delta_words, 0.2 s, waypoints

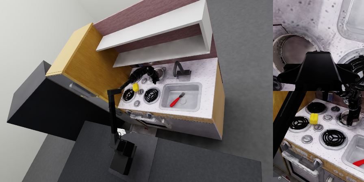R -277 700 613, 3 99 15, -15 15 -98, 7. Camera 731, -44 69 57, 84 54 0

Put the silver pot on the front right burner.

R left 1 up 10 tipaway 1 close 7
